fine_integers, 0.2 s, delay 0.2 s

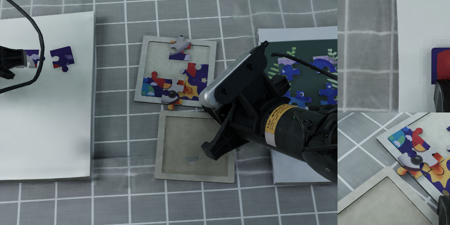R 319 -28 16, 54 55 -64, 71 -70 -1, 0. L 363 284 41, 37 2 -93, 8 -100 1, 8. Camera -25 19 711, 43 2 -90, 1 -100 -2
31858,-2841,1638,-23775,-9929,-11131,0,36311,28432,4095,-30729,-1291,-5967,758

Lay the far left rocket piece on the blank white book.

31869,-2820,1616,-23774,-9934,-11130,0,36373,28444,3576,-30764,-1312,-5777,216
